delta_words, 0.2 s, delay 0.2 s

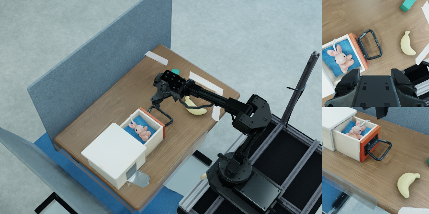R 17 1047 726, 0 99 17, 90 -7 42, 56. Camera 1238, 0 83 56, 100 0 0

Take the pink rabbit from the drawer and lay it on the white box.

R left 34 down 18 near 13 tipnear 5 ccw 9 tipleft 2 close 8
